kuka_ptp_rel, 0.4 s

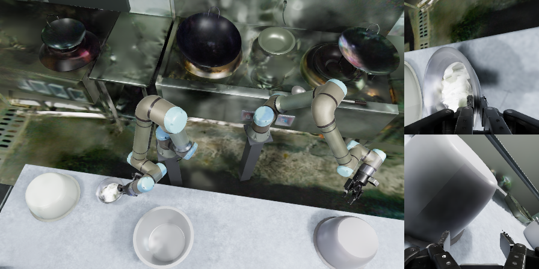R joints -51 -52 96 -135 -159 -136, -572 -617 149, -59 73 -35, 37 63 68, 71. L joints 224 -80 144 -173 -125 -28, -264 609 71, 24 57 -79, -30 -73 -62, 11. Camera -896 258 1676, 50 -10 -86, -19 -98 0

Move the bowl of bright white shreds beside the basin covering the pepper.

R: GRIP(70.3)
L: PTP_REL {A1 -0.06, A2 -0.23, A3 0.02, A4 0.11, A5 0.30, A6 0.06}
L: GRIP(0.0)
